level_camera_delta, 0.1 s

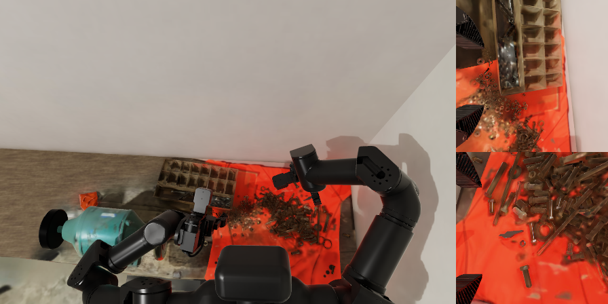R 347 1158 413, 34 94 -5, -17 12 98, 105. L -54 1081 300, 21 84 49, 96 -9 -26, 74. Camera 1249, 0 89 46, 100 0 0

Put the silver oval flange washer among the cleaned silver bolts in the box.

R500500500500500500499 L515515476489501503493
